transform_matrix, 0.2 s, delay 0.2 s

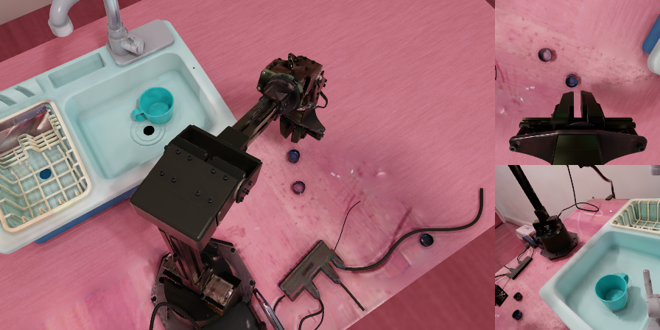R 127 -253 92, 0 0 -100, 94 34 0, 8. Camera -123 2 723, 35 -23 -91, -55 -84 0
matrix: -0.340 0.940 0.000 0.127 0.940 0.340 0.002 -0.253 0.002 0.001 -1.000 0.092; gripper: 0.008

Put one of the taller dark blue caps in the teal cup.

matrix: -0.366 0.931 0.001 0.124 0.931 0.365 0.015 -0.250 0.014 0.006 -1.000 0.076; gripper: 0.042
